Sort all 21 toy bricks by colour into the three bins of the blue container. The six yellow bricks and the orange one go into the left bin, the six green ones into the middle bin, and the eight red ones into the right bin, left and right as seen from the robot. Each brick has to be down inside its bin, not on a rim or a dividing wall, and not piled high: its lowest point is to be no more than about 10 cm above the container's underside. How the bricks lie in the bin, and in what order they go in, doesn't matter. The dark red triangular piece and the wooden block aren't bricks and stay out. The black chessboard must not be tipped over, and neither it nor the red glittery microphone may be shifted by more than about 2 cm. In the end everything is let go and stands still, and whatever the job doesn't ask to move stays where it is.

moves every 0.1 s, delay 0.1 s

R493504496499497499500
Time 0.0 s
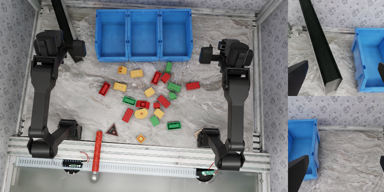C578 R575738345505560580600499495086 L423741355504563578600500495087

R485509491498493498500
R468520481494484493483
R455527473492477490483
R447531468490469486478
R447532467489466484489
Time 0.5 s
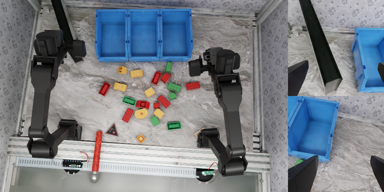C578 R561746337491567573597490521061 L423741355504563578600500495086

R448532467489462482489
R449531467490461481500
R450530468491459481500
R450529469492458481500
R452529469493457481500
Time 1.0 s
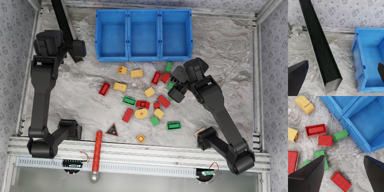C578 R535761320474584547555473579047 L423741355504563578600500495086

R452528469493456481500
R453528470494457482500
R453528470495457482500
R453528469496458484500
R452528469495458485500
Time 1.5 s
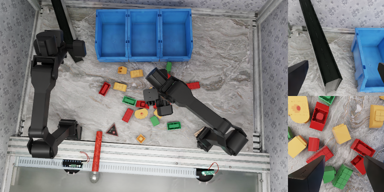C578 R511776305478596517477478595047 L423741355504563578600500495086

R451529469496461486500
R450529468496463487500
R452528468497467489500
R453526471498471491500
R465519479499480494500
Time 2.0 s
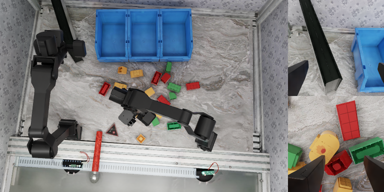C578 R487790290495600500421496561047 L423741355504563578600500495086

R477513486499488496500
R491506495500495499500
R497502498
hold
hold
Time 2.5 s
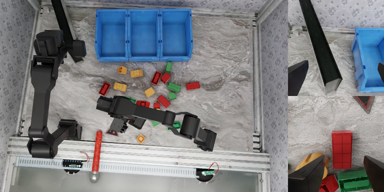C578 R479795285499600499412500548047 L423741355504563578600500495086

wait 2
R500507500
R500514501500498499500
R501524501
R501529502
R500524501
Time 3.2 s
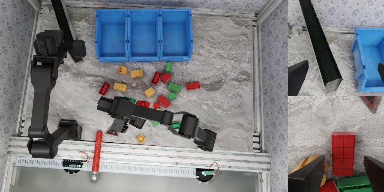C578 R479800285500600499411501546047 L423741355504563578600500495086

R500516500
R499509500500500500460
R501507500499500499460
R500503501500500500468
R500502500500500500472
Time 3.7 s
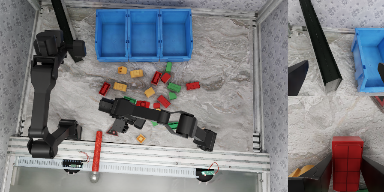C578 R479807285500600499411501546030 L423741355504563578600500495086

R501499500500500500472 L503502498
R501494500500500500472 L505503496499502500500
R501481501 L511506490498504500483
R501468502 L516509486498505499483
R513458513500507504490 L524514480496508499485
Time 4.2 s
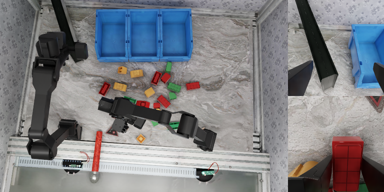C578 R479803285500600499411501546029 L426743353507564576600499491069

R524454525499513508490 L529517476494509499500
R534460537499519512490 L537521470491512500500
R539468541500521513490 L542525466489515500500
R542477545501524515490 L546528460486517501500
R542480546502525516490 L549530457484518502500
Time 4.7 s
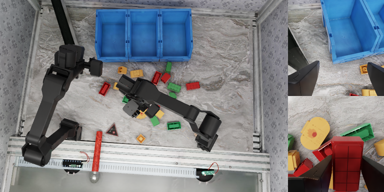C578 R494783301483599501428487569029 L444753338522575563596496471059

R543481547502525517490 L551531456483519504500
R544480548504525517490 L551531457483520506500
R545481551505525516490 L550531457484520509500
R545482551505525515490 L549529458485519510500
R541486556505523513490 L549529458486517512500
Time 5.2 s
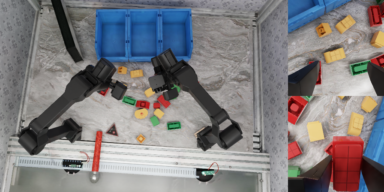C578 R516774325461590520471467590029 L470769316529591529581492442059

R538491560506521511490 L548529458487516513500
R529500564504517507490 L547528458490516513500
R524507567502514503490 L547527459492515512500
R513517566500510501490 L545526462494513511500
R506523565500507500490 L541524466495511511500
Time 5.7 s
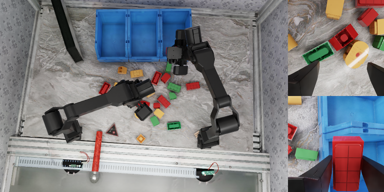C578 R532773357459582539505459591029 L494784295513599505564496423059

R500525560501505500490 L535520471497509508500
R498525556501504500490 L531518474498507506500
R497521545 L525514480499505504500
R498517537 L520510485500505503500
R499512524500501500490 L513506490500503502500
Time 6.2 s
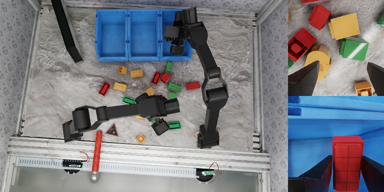C578 R532786384462582542511459591029 L509794282500600499553499415059

R499508515 L508504494
R499503506 L504502498
R500500502 L502500500
hold
hold
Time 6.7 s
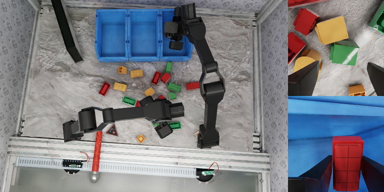C578 R531788389462582542512459591029 L512795280499600499552500414059

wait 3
R499503504 L499507498500505500500
R500507508 L498514497500509500500
R499513513500501500490 L498524497500509500500
R500517517 L499530498500507499500
R500516515 L499526499500503500500
R500511511500501500490 L499518499
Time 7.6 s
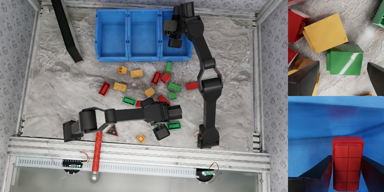C578 R531794394462582542513459590029 L512805279500600499542499409059

R499507507500501500516 L501510500500500500460
R499505505500501500516 L500507500500500500460
R500503503500500500516 L500503500500500500460
L499503500500500501462
R501498498 L499497500500500500462
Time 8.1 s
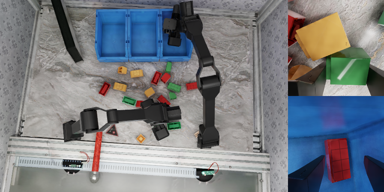C578 R531797397463582543514459590047 L512808279500600499541499409038

R500496496 L499492500500500500462
R500492491 L499477503
R500488488 L499463505500501499490
R500484482 L496459526502504495490
R500480478500499500500 L494461547503506491490
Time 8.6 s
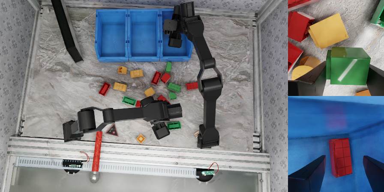C578 R531793393463582543513459590045 L511798281501600499541499409038

R502485468500498500500 L493471564507510488490
R505492459 L492479567509513488490
R509498453 L492487569513516489490
R511498451499499500500 L492489571516519489490
R514500449498498498500 L492489572520519491490
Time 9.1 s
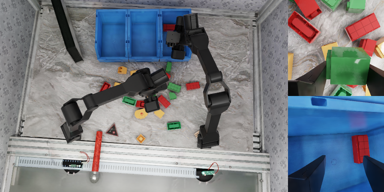C578 R534787375462582542512459591045 L508786312522597511521506402038

R518502446497498496500 L491489571522519493490
R524506442492496488505 L492491571522516497490
R528508440487493481505 L492494573521513499490
R531510441483490478500 L494500572516508500490
R531512444481489478500 L494506570513503501490
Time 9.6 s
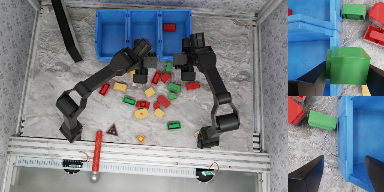C578 R544788349473591531501468595049 L504782345536587533496537407038

R527511453483491483500 L496513564506497501490
R525510459486494487500 L497516559502494500490
R519508469490496492500 L498518548500494500490
R516506475493498494500 L499518539500495500490
R510504483496499497500 L501514525500497500490
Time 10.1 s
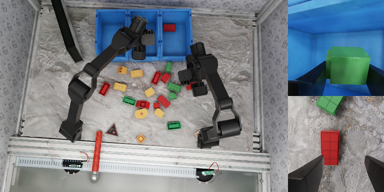C578 R556792327497600503482496598049 L501789376534583544499547412038

R506503489498500498500 L500509516
R503501495 L500504507
R502500498 L500501502
R500500500
hold
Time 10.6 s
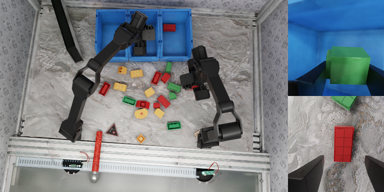C578 R559793322499600499481500598049 L501793384533583545502547412038

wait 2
R500509501 L499504504500499500490
R500517502499501500500 L500508507
R500527502 L500515512500498501490
R500533501500502500500 L499519515
R501528500 L499516513499498500490
R500518500 L499511509
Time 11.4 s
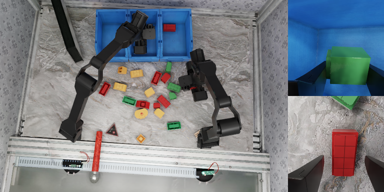C578 R559804322499600499483501598049 L501799388531584545503546411038

R500510500500500500460 L500506506500499500518
R500508499499500500460 L500506504500500500518
R500504501500500500465 L500503502500500500518
R500501501500500500472
R500496499500500500472 L500497497
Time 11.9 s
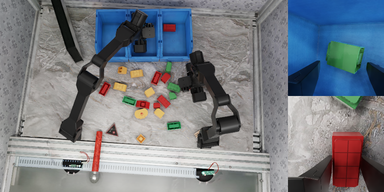C578 R559807322499600499483501599030 L501802390531584545504546411057

R500493500500500500472 L500493494
R500483500 L500483486500502500500
R500474501 L500475479
R491461513507500505490 L499468469500503500500
R483453524512501509490 L499465462500504500500
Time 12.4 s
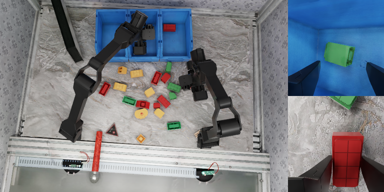C578 R559801322499600499483501599030 L501796386532584544503546411056

R470459542519501516490 L496466454500505500500
R462471553523501520490 L493467449500506500500
R461484562523501522490 L484478442498506502492
R464490565520502522490 L476488438496506504491
R472498565513501515490 L468505438489506511500
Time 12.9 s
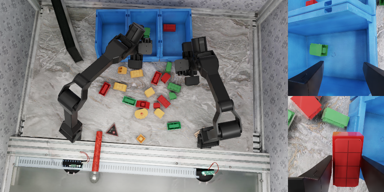C578 R544785347470590533491463592030 L497778359535585540494545411047

R478502564507501509490 L463517440483506517500
R486505558503501503490 L459527444479505521500
R490508553501502501490 L457533447478504522500
R494507542 L463530456482503517500
R497506534 L467526463486503513500
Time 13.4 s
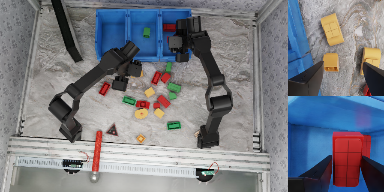C578 R535787376462582542498454589030 L478788330510599509477511403048

R498505522 L478518475492502508500
R499504514500501500490 L487511484496501504500
R500502505 L495504494
R500501502 L499501498
hold
